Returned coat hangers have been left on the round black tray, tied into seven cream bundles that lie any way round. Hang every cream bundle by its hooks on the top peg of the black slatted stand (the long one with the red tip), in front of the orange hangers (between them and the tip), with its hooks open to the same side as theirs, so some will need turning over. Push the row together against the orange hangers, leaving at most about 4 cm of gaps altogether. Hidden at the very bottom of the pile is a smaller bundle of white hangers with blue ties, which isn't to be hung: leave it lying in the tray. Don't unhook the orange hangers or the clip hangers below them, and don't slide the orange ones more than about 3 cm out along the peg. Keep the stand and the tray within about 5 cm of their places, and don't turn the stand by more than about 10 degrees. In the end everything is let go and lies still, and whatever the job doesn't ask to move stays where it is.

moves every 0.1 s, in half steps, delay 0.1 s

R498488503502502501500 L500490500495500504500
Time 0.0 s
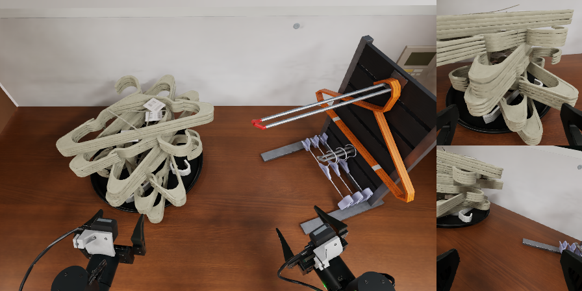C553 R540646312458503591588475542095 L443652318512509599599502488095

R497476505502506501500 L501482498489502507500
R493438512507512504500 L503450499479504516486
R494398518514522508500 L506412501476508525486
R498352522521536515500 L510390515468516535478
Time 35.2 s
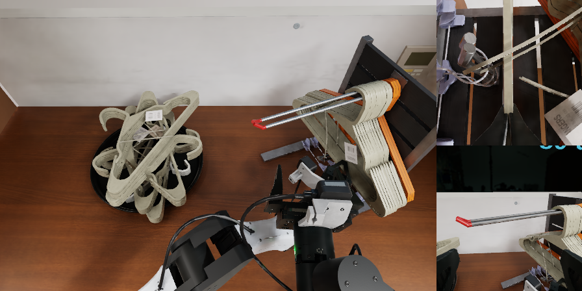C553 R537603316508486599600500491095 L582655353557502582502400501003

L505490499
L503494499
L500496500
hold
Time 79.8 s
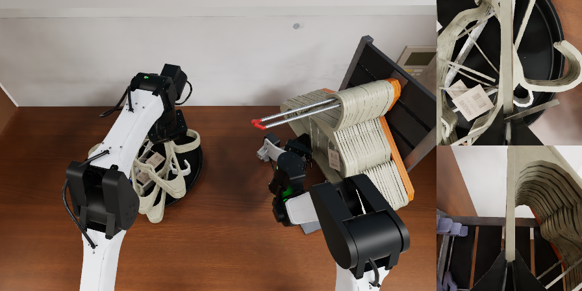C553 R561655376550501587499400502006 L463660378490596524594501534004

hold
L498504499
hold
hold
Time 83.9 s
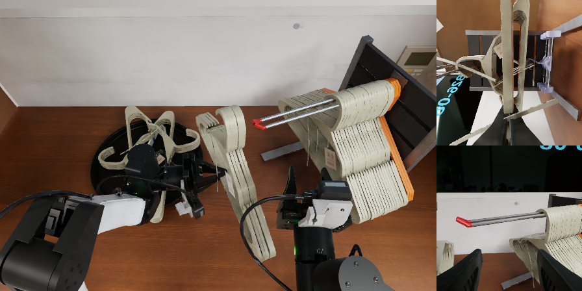C553 R537603316508486599600500492052 L503645339600501508499600498003

hold
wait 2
L504502500
L507504500
L522504502
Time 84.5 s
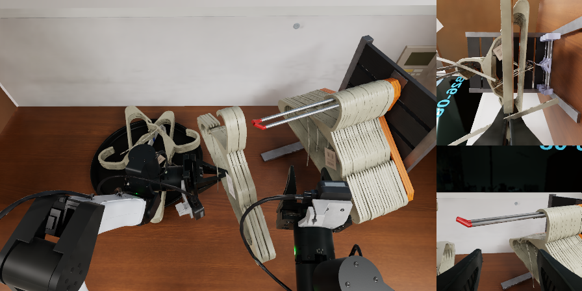C553 R537603316508486599600499492052 L504645338600501507499600497003

L532506505
L550502518
L562496532504494498497
L579486551506492497497
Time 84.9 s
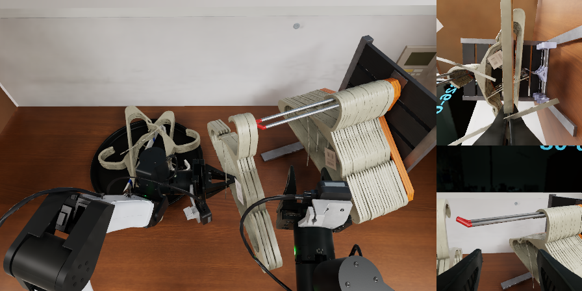C553 R537603316508486599600499492052 L510648336600503503498600495003

L587480561506490497497
L596478566506488497497
L598480569505488496497
L592484568505488496497
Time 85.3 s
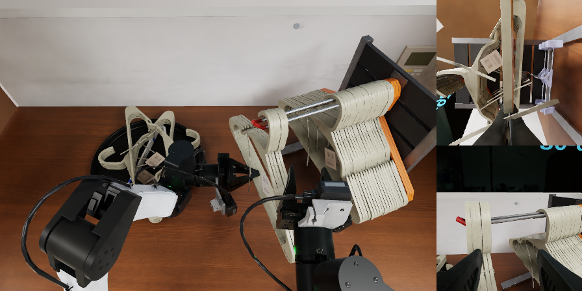C553 R537603316508486599600499492052 L527650342600503502497600496003

L584484566504488498498
L574482560504488498497
L565478555506488494497
L558480548506490494497
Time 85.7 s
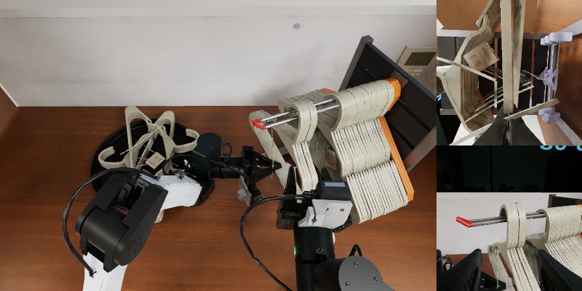C553 R537603316508486599600499492052 L539652348600504503496600495003

L553484545505490496497
L546488541505490496498
L543486537506492494498
L540490530506492494498
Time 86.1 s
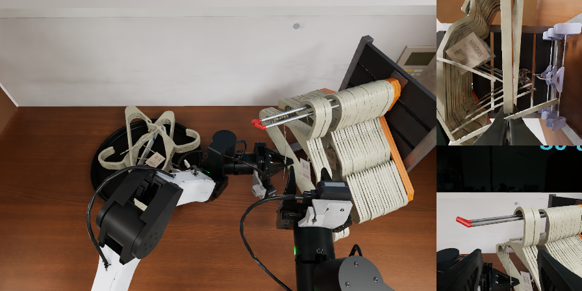C553 R537603316508486599600499492052 L547654352600504504496600496003

L540494526503494495497
L536492521503494495497
L537492517505496496497
L530488513504496498498
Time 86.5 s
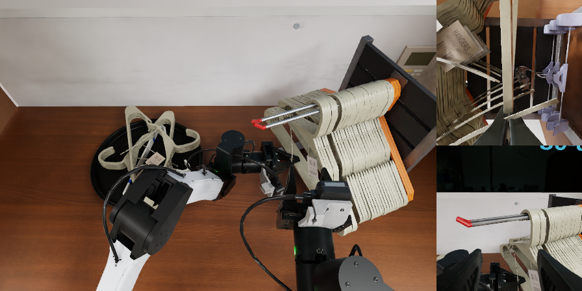C553 R537603316508486599600499492052 L552657355600503506497600496003

L526486511504498498498
L518486508504498498497
L515486506505498496497
L512486507505498496497
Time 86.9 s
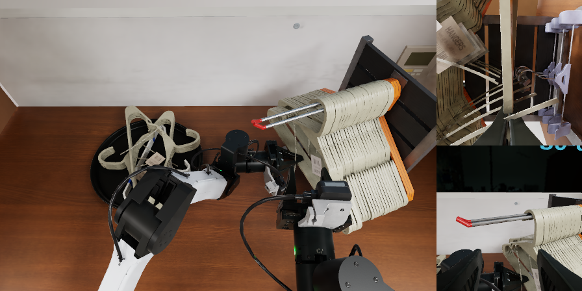C553 R537603316508486599600499492052 L554657356600504507497600495003

L512486507505498496498
L510486506504498498498
L510486506
L509486505
L507488504
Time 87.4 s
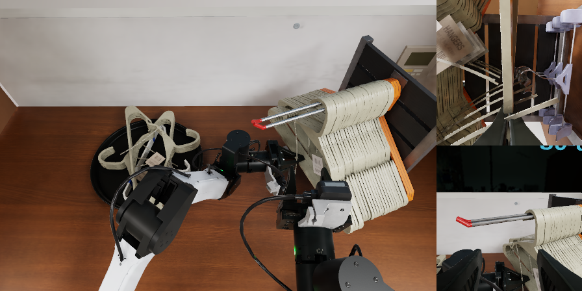C553 R537603316508486599600499492052 L556657356600503507497600496003

L502488504
L501490503
L498492503
L498494503
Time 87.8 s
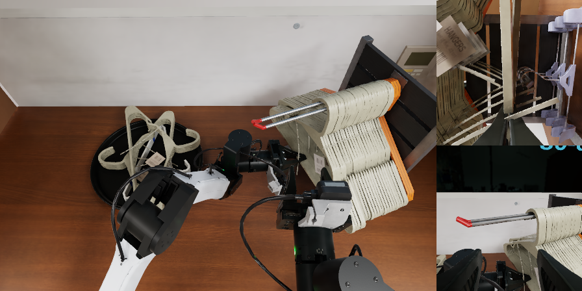C553 R537603316508486599600499492052 L556656356600503507498600497003

L498494503
L498494503
L499494502
L499496502
L499496502
L499496502
L497496501
L497496501
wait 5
L497496501501500498540
L497494501501500498540
L497494501500500500540
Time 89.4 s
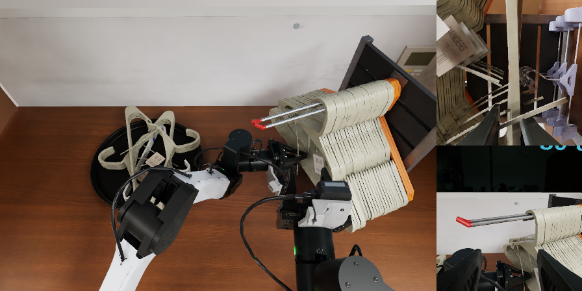C553 R537603316508486599600499492052 L556655356600502507498600497030

L498498499499500502525
L489500498499500502515
L480500498
L457500494
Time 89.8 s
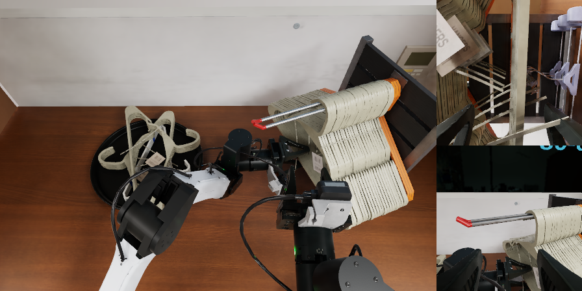C553 R537603316508486599600499492052 L556655357600502507499600498065

L432506493
L406514494494500503500
L393520493491498504500
L388520509472490504500
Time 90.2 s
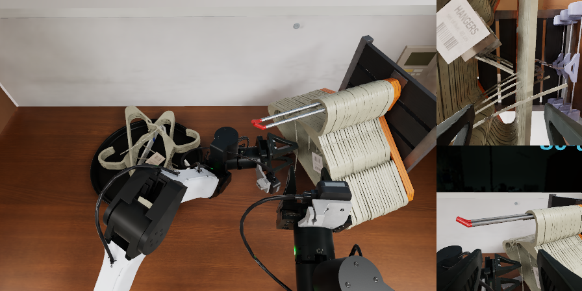C553 R537603316508486599600499492052 L546652358600500510500600500065

L388518525455482506500
L381512553431464503500
L377512571412450499500
L368512583402436493491
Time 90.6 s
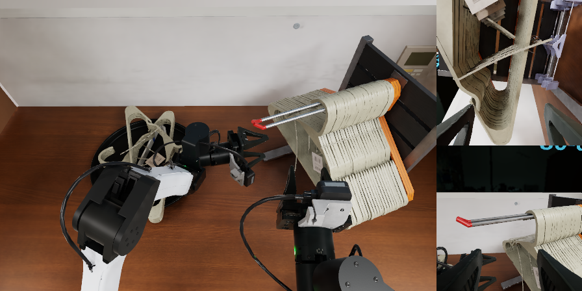C553 R537603316508486599600499492052 L528651364597506522499598480065

L361514587397424490491
L352516578395416485491
L347512570400410481495
L341508553406404475500
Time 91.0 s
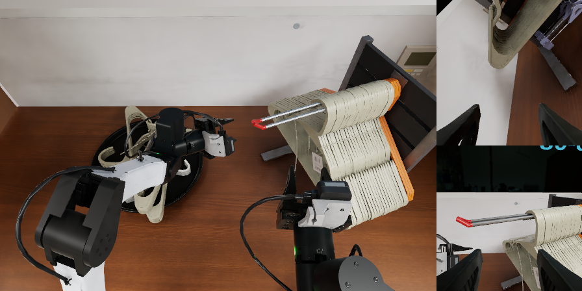C553 R537603316508486599600499492052 L503649379580526554521572434053

L338504542410400472500
L334494526418394470500
L335480517426390468500
L333468504438386468500
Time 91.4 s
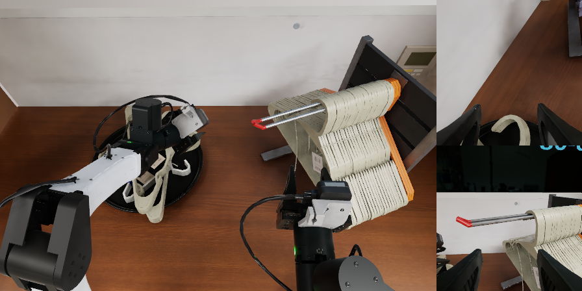C553 R537603316508486599600499492052 L482649381555548568557538427053

L332466494442382468500
L332480482447378469500
L331490475452376472500
L343502471459382478500
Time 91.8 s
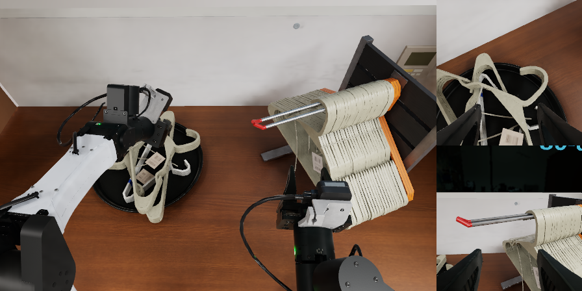C553 R537603316508486599600499492052 L458644378521569569592509463053

L356508469465392484500
L392514478477414489500
L419528487481434493500
L452540495484460495500
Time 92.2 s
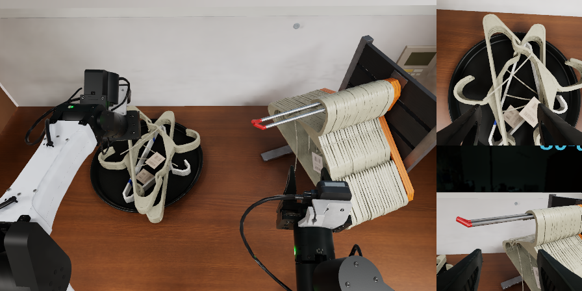C553 R537603316508486599600499492052 L438640373494580560599500510052

L470542499488476497500
L482536499491486499500
L487534499490490501500
L487534499490492501500
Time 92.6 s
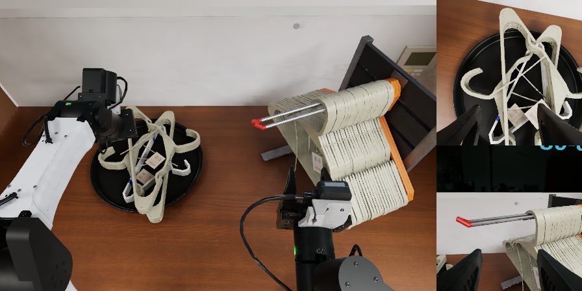C553 R537603316508486599600499492052 L435641372489581558598498521052

L487534499490492501500
L489530498492494502500
L492518498495496501500
L497510498
